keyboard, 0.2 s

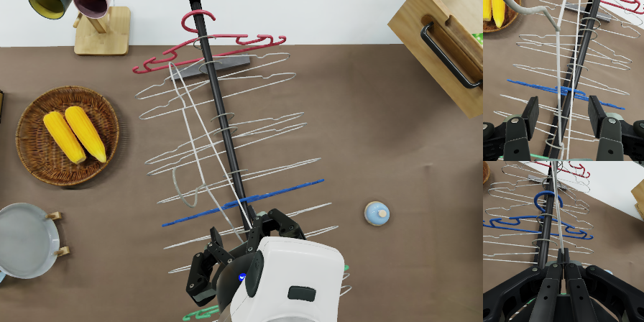R 54 509 -125, -1 65 76, 92 -29 27, 4. L -11 427 -19, -18 87 45, 87 -7 49, 54. Camera 874, 0 99 16, 100 0 0

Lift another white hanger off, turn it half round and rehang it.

R> x3 L> r1 s1 x1
